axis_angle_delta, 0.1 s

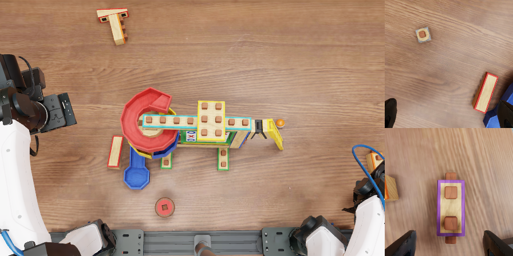R 75 -426 75, -10 -48 -87, -98 21 0, 56. L 273 345 221, 29 8 -95, 30 -95 1, 83. Camera 26 42 910, 31 -2 -95, -1 -100 2

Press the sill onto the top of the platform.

right position: -0.1 -0.5 -0.8; rotation: -0.82 -0.55 0.16 0.4; gripper: 5.6
left gripper: 8.3
